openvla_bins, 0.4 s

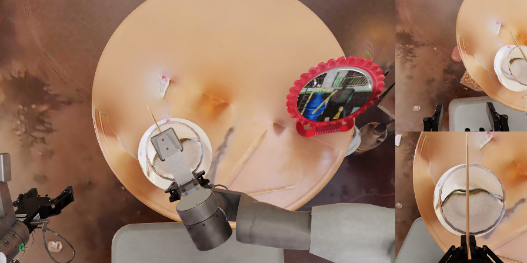R -31 101 1089, -18 -16 97, 90 -43 9, 4. L -285 120 996, 18 -35 92, 97 -7 -22, 69. Camera 1199, 0 -22 -98

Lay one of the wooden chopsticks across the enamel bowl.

128 130 136 127 126 116 0 128 128 128 128 128 128 252
